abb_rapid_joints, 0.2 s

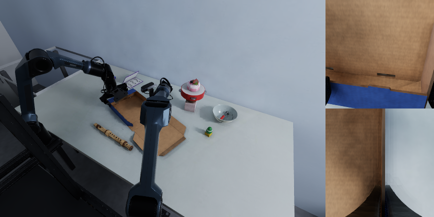R joints 23 144 -115 35 49 -67, 480 18 22, 17 54 -82, 95 -30 0, 2. L joints -24 114 -74 19 48 74, 390 190 50, 25 13 -96, -92 33 -19, 100. Camera -109 -429 657, 63 39 -67, 52 -85 0
T_ROB_R: MoveAbsJ [23.5,143.6,-114.7,35.2,49.0,-67.4], vmax, fine, tool0;
T_ROB_R: g_MoveTo 2.4;
T_ROB_L: MoveAbsJ [-24.5,113.6,-74.4,18.9,48.4,73.7], vmax, fine, tool0;
T_ROB_L: g_MoveTo 99.8;

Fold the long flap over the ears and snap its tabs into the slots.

T_ROB_R: g_MoveTo 0.0;
T_ROB_L: MoveAbsJ [-23.5,112.7,-73.2,18.9,49.1,74.0], vmax, fine, tool0;
